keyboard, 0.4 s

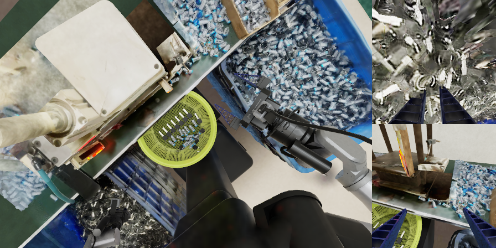R 122 595 -3, -81 29 51, 52 -2 85, 103. L -356 1019 -660, -1 100 -7, 100 1 -4, 23. Camera 756, 0 99 -17, 100 0 0

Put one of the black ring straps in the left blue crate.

L> d1 x23
